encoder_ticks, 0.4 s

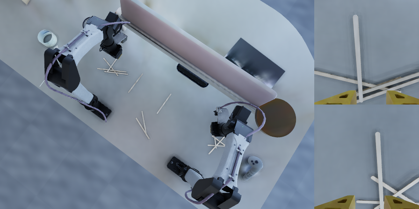R joints 3 93 68 -66 1 -33, 278 -297 102, -1 -1 -100, 58 -81 0, 21. L joints 10 99 74 -67 0 8, 294 364 93, -4 -1 -100, 5 -100 1, 22. Camera 124 -43 964, 9 7 -99, 58 -81 -1
2083,3102,2826,1292,2058,1678,21,2166,3175,2885,1285,2053,2133,22

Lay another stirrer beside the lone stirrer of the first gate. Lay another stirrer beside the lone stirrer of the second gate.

2043,3084,2818,1281,2051,1594,22,2193,3156,2895,1271,2058,2166,22
